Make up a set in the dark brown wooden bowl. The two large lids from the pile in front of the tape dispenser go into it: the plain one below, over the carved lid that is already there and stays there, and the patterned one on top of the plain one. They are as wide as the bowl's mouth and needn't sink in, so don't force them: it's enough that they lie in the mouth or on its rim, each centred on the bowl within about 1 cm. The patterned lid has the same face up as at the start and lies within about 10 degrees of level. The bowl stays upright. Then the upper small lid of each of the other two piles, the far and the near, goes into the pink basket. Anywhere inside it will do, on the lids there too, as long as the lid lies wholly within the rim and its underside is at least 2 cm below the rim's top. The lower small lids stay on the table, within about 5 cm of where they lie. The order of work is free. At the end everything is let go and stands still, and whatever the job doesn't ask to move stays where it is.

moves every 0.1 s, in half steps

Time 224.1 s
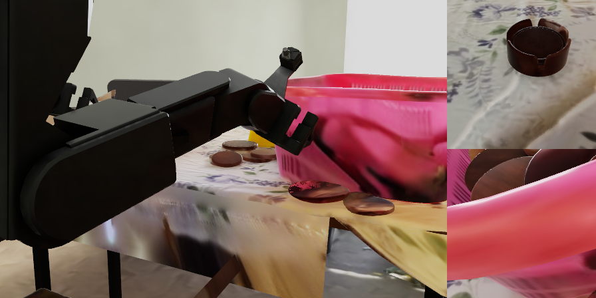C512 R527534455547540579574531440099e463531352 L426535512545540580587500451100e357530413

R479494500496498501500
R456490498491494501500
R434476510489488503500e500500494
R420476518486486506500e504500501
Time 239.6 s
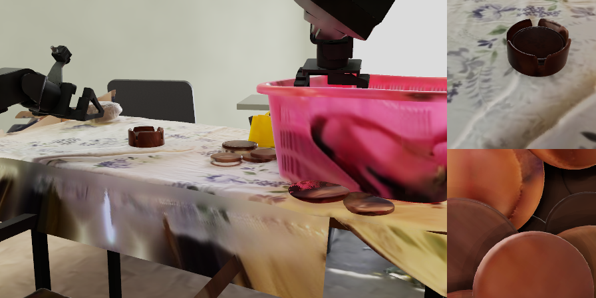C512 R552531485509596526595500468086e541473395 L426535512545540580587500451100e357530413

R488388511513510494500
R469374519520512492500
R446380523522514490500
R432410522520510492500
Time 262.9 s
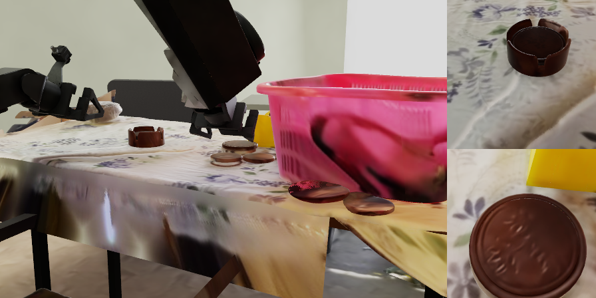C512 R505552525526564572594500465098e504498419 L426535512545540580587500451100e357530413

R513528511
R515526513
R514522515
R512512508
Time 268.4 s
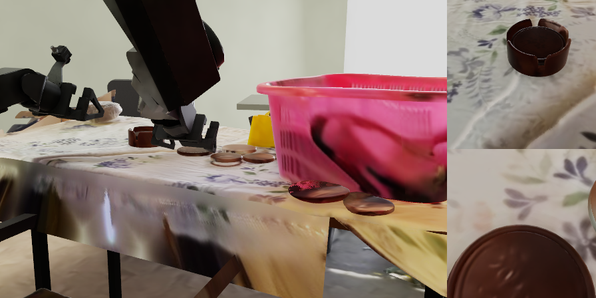C512 R484558527525565572594500467099e491500424 L426535512545540580587500451100e357530413

hold
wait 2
R502482492
R500462487
R499440477
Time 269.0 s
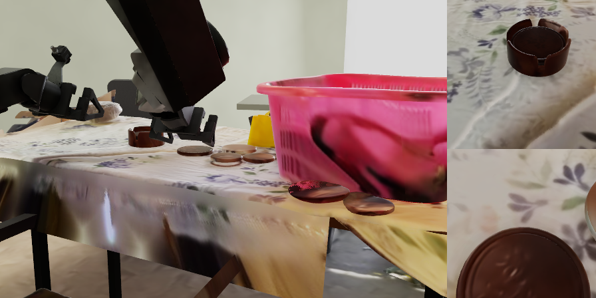C512 R483553525526566571594500466099e493500423 L426535512545540580587500451100e357530413

R502436463
R497448463
R494460454
R498464441
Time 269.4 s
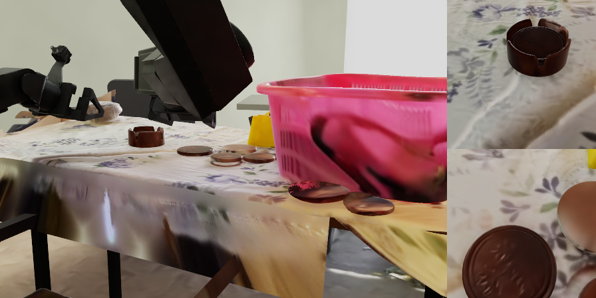C512 R484542518526565571594500466099e502501417 L426535512545540580587500451100e357530413

R506464430
R509470427 L515500501
R504474428 L529500501497504501500
R501478425502498501500 L544502500498506499500
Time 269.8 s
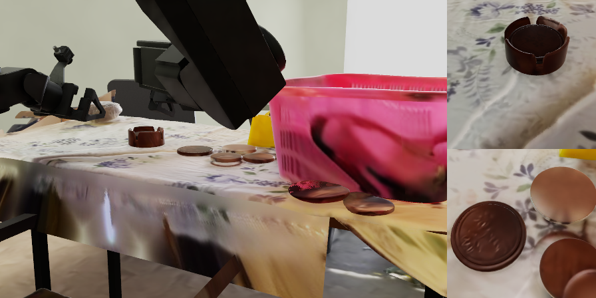C512 R486536505526565572594500466099e511503407 L428535512545540579587501450100e359530414

R509484421 L565498502498508499500
R509488421 L576504499494510500500
R513492420 L582502499496510501500
R513496420 L582504501495512503500
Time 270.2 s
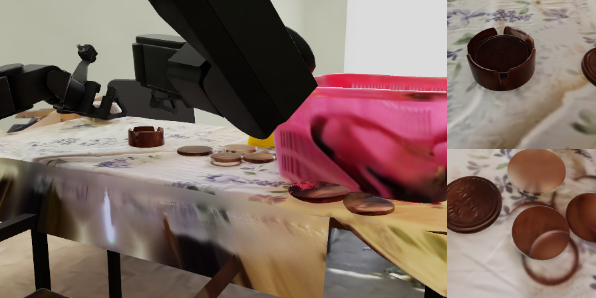C512 R489533491527564572594500466099e518504397 L441535512549543576584501445100e366531419

R515498421 L587508499491514501500
R518500420e525512428 L585504502493514502500
R511502447e512510449 L559502500497508501500e524496535
R515506448 L559506500497508501500e521494538
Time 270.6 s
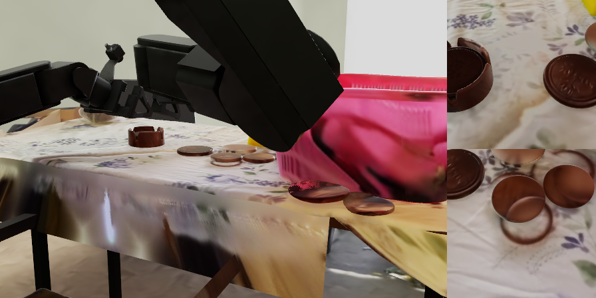C512 R491533479526564572594499467099e522505385 L454535513554546571580500439100e373530426

R525500441499502502500 L570514499494514504500
R538506422 L577510510494516504500
R522506446 L553504507495510503500
R522502452 L558512502495510503500
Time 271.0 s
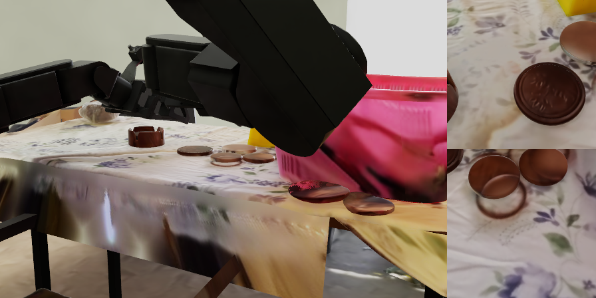C512 R496533469526565572594499466099e527504375 L464537514558549565575500434100e379528434

R531500445 L573516503494512504500
R546510424 L586514507492514504500e546478559
R532510447 L562506503496510501500e527482547
R526502458e510494444 L550518508498510506500
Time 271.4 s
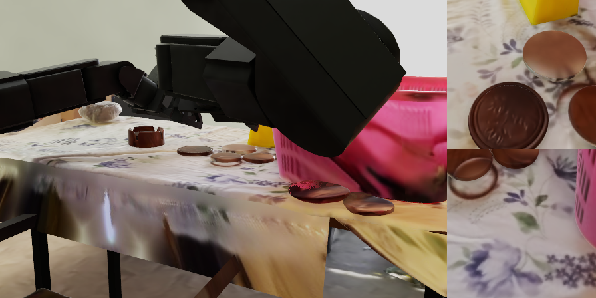C512 R502534459526564572594499466099e531501364 L477538515562552559569499428100e386525442

R533500456e510488436 L553528517496510507500
R552508437 L571530521494512506500
R539506456 L555512512497508503500
R524498472 L549522505495508503500
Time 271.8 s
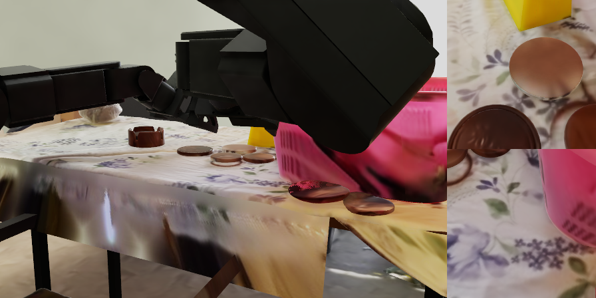C512 R509535452527565571594499466099e533498354 L487542520563555555565500424100e392521450

R514498477 L543530510497508503500e523476539
R522502471 L542532514494506504500e526472544
R521504473 L533518515501506504500
R515500480 L521520513
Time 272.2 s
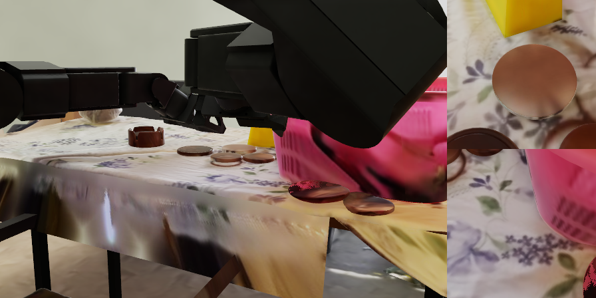C512 R512534449526564572594499466099e534496350 L493546523565556552563499422100e396517456

R507500483 L517522506
R506500489 L523516501
R501502492 L525506500e516482522
R501502490 L523506499497504501500e513482523
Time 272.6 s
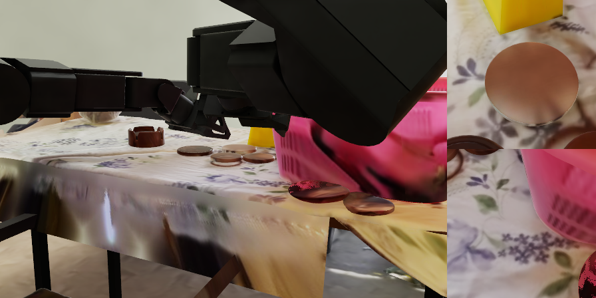C512 R513534448526564572594499466099e534496349 L496549523565557551562498422100e399515458

R501502490 L515508507501504504500
R503502490 L508512513
R502502492 L506510508
R503502490 L508504502
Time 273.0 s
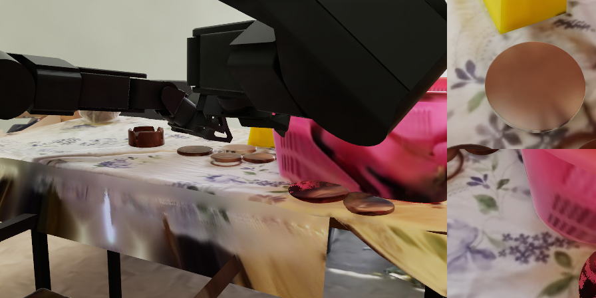C512 R513534448526564572594499466099e534496349 L497551525564558551563499422100e400513461

R503502490 L509498499
R503502490 L511494499
R503502490 L511492497
R503502490 L509494497
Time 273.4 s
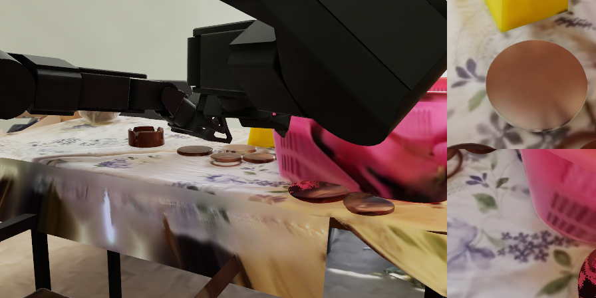C512 R513535448526565571594499466099e534496349 L497551525564558551563499422100e400513461

R502500494 L509494497
L509494497
L509494497
L509494497
L509494499
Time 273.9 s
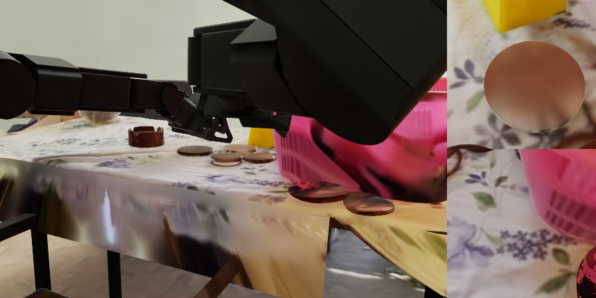C512 R513534448526565571594500466099e535495349 L497551525564558551562499422100e400513461

L506496500
hold
hold
hold
